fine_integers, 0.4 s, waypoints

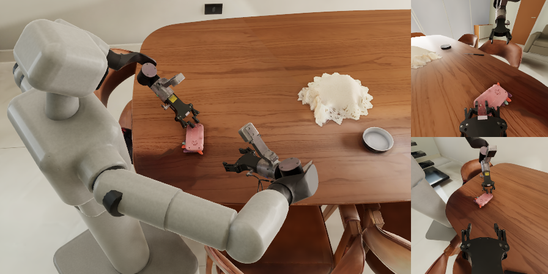R 393 -191 155, -7 82 -57, 100 8 1, 69. L 430 83 44, 23 -83 -51, -96 -27 1, 22. Camera -85 -644 1162, 37 46 -81, 78 -62 0
39324,-19072,15539,-15622,-17026,-8188,6933,43028,8296,4350,18329,-13915,10436,2182

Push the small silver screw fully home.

39302,-19100,15536,-15623,-17027,-8185,7060,43241,7756,5340,20398,-15641,8091,2232
